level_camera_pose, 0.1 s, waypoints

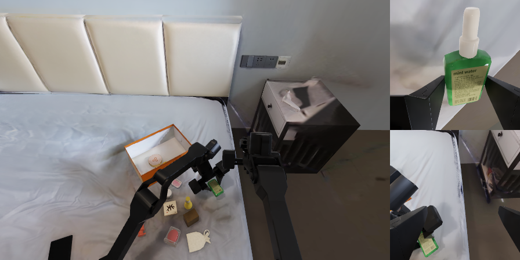R 192 561 414, 6 65 75, 100 -2 -6, 86. L 90 784 406, 37 92 -16, 83 -25 49, 42. Camera 841, 0 71 70, 100 0 0
R548640354506565575600498494086 L523696351537592484583475549042

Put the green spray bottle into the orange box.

L511684364545589502574462555026
